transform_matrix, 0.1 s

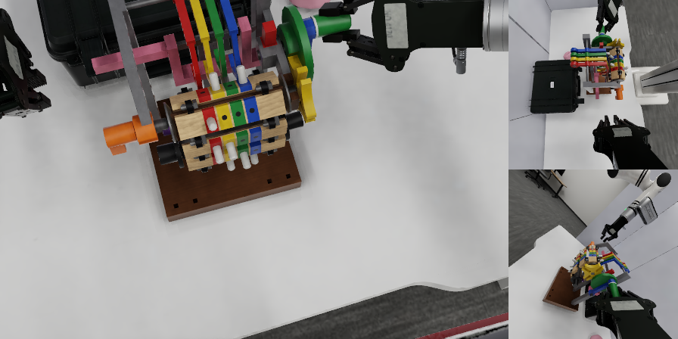R 425 -101 260, 44 82 -37, 64 0 76, 20. L 420 182 284, 2 -17 -99, -100 -1 -2, 18. Camera 110 69 822, 32 -9 -94, -27 -96 0
right matrix: -0.624 0.645 0.441 0.425 0.576 -0.002 0.818 -0.101 0.528 0.764 -0.370 0.260; gripper: 0.020
left matrix: 0.001 -1.000 0.022 0.420 -0.986 -0.005 -0.169 0.182 0.169 -0.021 -0.985 0.284; gripper: 0.018

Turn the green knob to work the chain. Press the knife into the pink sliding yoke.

right matrix: -0.625 0.642 0.443 0.429 0.575 -0.004 0.818 -0.100 0.527 0.766 -0.367 0.260; gripper: 0.007
left matrix: 0.001 -1.000 0.022 0.419 -0.986 -0.005 -0.169 0.182 0.169 -0.022 -0.985 0.284; gripper: 0.017
